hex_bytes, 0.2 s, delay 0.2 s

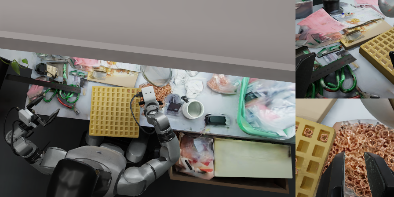R 0 941 80, -15 80 57, 97 0 26, 21. L -407 838 33, 62 27 74, 77 -4 -63, 82. Camera 1011, 0 100 7, 100 0 0

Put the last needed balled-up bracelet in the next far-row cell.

7DB8B081682D80B7D3BDA800800800800800800000
